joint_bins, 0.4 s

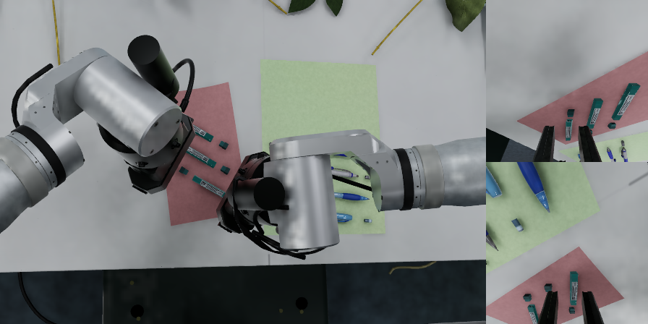R joints -65 -17 86 -87 -40 68 126, 212 56 51, 5 11 -99, -88 48 1, 24. L joints -38 47 -49 -91 63 66 -12, 254 154 52, -15 -27 -95, 87 -49 0, 24. Camera 142 201 860, 14 -19 -97, -1 -98 19

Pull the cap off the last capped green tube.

135 74 111 54 127 154 129 112 136 165 146 94 153 138 129 112
